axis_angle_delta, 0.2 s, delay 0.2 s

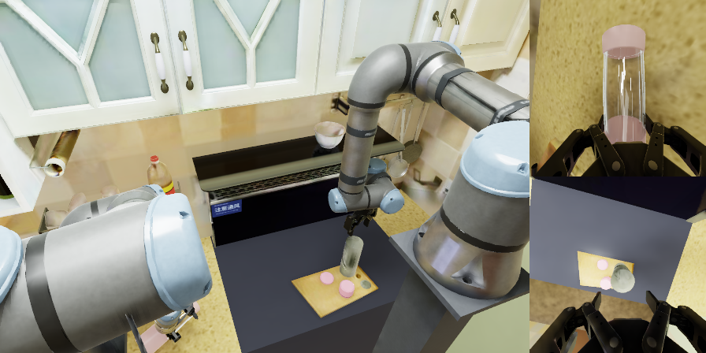R 482 -509 286, 1 0 -100, 24 -97 0, 87. L 471 274 37, 35 18 -92, -81 -44 -39, 75. Camera -214 114 1203, 75 -26 -61, -32 -95 0

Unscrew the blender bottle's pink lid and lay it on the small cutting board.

right position: 0.1 0.0 0.4; gripper: 8.8
left position: -0.1 0.0 -0.2; rotation: -0.35 0.79 -0.51 0.1; gripper: 3.4
